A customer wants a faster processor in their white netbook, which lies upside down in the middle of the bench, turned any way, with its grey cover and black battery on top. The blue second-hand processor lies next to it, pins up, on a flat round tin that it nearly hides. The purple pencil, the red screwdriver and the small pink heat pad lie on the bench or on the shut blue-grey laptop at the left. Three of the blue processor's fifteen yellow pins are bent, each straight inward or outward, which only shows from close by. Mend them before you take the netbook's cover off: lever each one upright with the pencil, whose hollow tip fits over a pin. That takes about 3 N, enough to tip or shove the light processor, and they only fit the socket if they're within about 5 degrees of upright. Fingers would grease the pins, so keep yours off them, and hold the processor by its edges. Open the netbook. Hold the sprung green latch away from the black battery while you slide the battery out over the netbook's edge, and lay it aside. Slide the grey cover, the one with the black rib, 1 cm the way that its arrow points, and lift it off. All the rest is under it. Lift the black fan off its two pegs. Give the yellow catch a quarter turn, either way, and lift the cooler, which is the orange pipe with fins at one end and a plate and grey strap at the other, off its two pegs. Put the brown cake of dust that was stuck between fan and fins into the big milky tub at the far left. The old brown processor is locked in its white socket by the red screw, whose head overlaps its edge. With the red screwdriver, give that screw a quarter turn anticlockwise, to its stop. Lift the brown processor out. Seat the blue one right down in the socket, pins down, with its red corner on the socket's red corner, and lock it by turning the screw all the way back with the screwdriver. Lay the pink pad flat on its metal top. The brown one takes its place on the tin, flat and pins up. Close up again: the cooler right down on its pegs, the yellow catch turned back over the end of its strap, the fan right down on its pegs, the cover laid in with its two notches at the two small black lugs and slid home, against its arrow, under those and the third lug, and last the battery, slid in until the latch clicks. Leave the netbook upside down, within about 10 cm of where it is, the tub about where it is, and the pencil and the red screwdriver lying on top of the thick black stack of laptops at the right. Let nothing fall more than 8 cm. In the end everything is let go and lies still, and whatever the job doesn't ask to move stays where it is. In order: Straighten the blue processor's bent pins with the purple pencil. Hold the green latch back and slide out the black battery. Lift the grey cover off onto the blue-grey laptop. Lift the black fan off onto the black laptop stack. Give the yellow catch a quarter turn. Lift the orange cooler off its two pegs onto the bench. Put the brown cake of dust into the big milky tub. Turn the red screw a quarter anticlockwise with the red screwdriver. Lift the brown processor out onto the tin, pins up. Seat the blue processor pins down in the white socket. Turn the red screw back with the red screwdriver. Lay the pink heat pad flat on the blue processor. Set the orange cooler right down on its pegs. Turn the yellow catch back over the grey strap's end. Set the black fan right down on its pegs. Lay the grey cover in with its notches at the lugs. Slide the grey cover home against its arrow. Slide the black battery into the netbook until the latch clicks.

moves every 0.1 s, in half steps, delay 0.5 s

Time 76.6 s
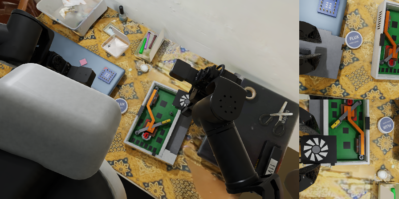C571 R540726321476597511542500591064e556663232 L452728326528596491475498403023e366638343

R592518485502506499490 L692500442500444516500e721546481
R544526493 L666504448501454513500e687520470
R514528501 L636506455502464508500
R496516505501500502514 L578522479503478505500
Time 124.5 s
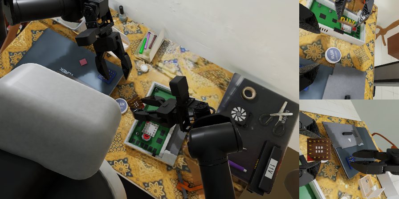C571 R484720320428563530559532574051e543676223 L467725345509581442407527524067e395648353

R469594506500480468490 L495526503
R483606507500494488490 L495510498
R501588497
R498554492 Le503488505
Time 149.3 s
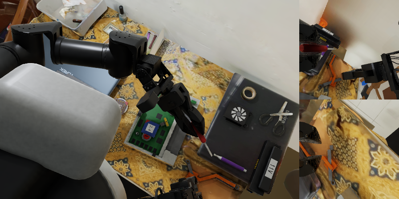C571 R540737252542589514475497597025e560647184 L536703290555548432432573496015e416665342

L454490501550550479490
L455488505551550480490
R496476509 L451492503551550480490
R495452519499500503500 L453494502551550480490
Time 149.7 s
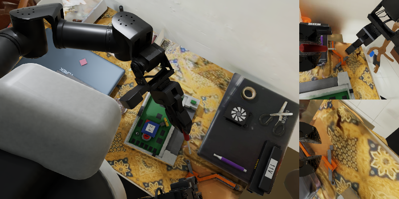C571 R540737252542589514475497597025e560647184 L524705292539568438449572547015e420657348

R483450555499508531500 L450496501551550480490
R476460583497516552500 L451496503553550479490e506488503
R478468607500520564500 L448496502551550480490e506490503
R478480611500520569500 L452494497548550480490
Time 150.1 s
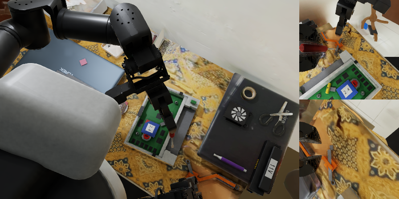C571 R539734252542590513475498597025e561645185 L513704294530585456486549586015e423650351

R488484585501516550500 L471494498530530488490
R486482597500520557500e512502537 L468524495521522493490
R486488602499522563500 L456554504526526490490
R491498594496524562500 L460566495516518496490
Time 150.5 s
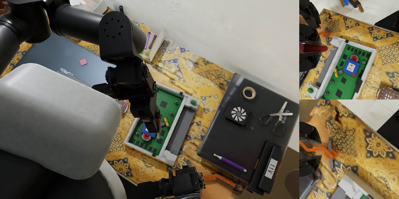C571 R534730261517598507483496599025e564642189 L504705295530593477519518596015e424647352

R491502586496522558500 L478560489501506502490e478522494
R494504566496516541500 L492540493e488500502
R497504543495510528500 L493522499
R497502520499504514500 L497508499
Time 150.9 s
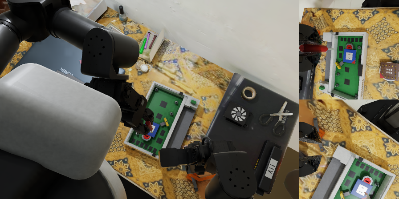C571 R528729278474596504498495600025e566642196 L497709297535593492540493591015e423647352

R504502507 L499502498
hold
hold
hold
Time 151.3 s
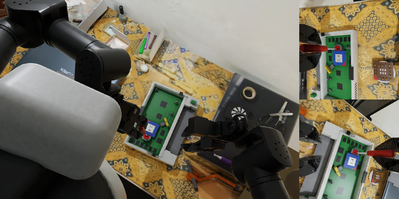C571 R525729292444583505510500600025e566648205 L494718296535593492542493590015e419652351

L499504498501502497490
L501508497
L498510497498500497490
L499510498e488490507
L497510499e494484510
L498510504
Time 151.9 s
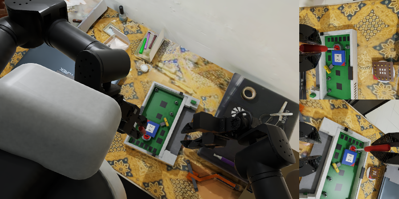C571 R526729293443582506510500599025e566649207 L494719296535593492542492590015e418652351

L498510501502504499490
L500508500500506500490
L497506499503518501490e509478508
L500502500505530502490e517466513
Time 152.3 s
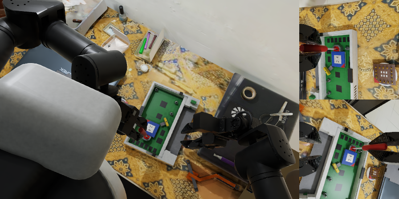C571 R526729293443582506511500599025e566649207 L494721295537593491542492590015e417652351

L498502501507536501490
L498502501507536501490
L497502499505534502490
L497502499505532502490e516442516
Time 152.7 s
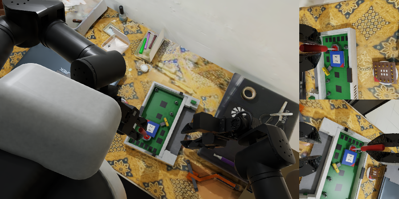C571 R526729293443582506511500599025e566649207 L495723295536593488551491586015e418649352

L496502500507532501490e516438516
L497502502507534501490
L497502502507532501490
L497502502507530501490
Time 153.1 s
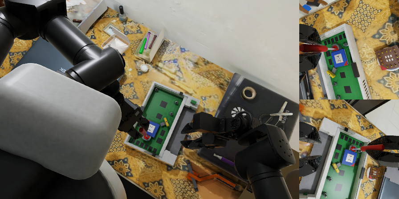C571 R526729293443582506511500599025e566649207 L495723295532593483570489570015e421641354

L497502502505532502490
L497502502505532502490
L498502504507530501490
L498502504507530501490
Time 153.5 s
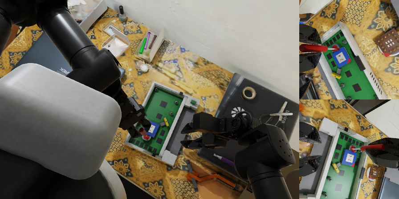C571 R526729293443582506511500599025e566649207 L495723295528594480583487554015e423633356

L498502504504532500490
L498502504504532500490
L498502504505532502490
L499500503507532501490
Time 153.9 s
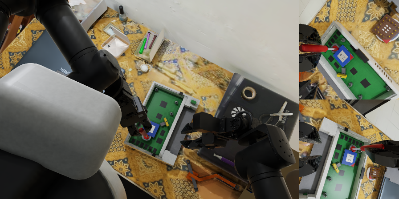C571 R526729293443582506511500599025e566649207 L494723295522595478594485530015e426623357

L499500503507532501490
L499500503505534502490
L500502504505534502490
L500502504507534501490
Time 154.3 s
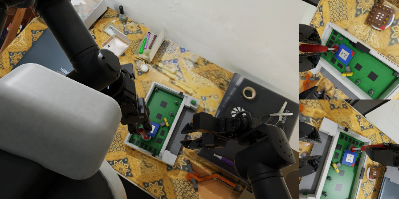C571 R526729293443582506511500599025e566649207 L494723295517595476598484510015e428618356

L502500503507536501490
L502500503507536501490
L502502503507536501490
L502500503507534501490e532468480
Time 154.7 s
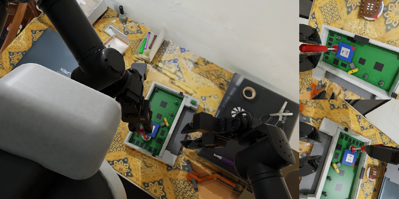C571 R526729293443582506511500599025e566649207 L494723295511596476598485485016e432613355

L502500503504530500490e532468480
L502502503504526500490
L502500503502508499490
L502500503500492500490
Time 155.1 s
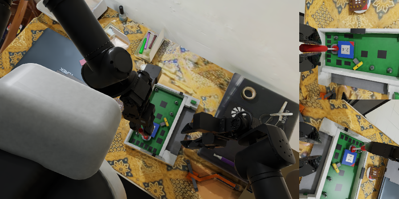C571 R526729293443582506511500599025e566649207 L494723295504598479589487456016e437608352

L502500503497486499490
L502498503499486498490
L500496500500490500490e501488497
L499494498e504486495
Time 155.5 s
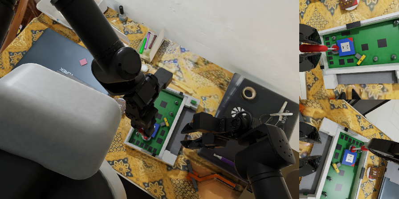C571 R526729293443582506511500599025e566649207 L494723295501598480583488446015e440605350

L501492502
L500492500
L500486500
L500478500
